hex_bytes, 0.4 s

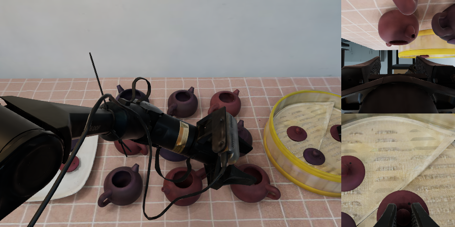R 368 466 389, -17 77 61, 94 -5 33, 12. L 138 459 300, 89 45 -10, 11 0 99, 64. Camera 554, -1 73 69, 100 1 0

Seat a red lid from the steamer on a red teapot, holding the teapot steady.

8875F468A8818046CBEE88868008738008008005C0
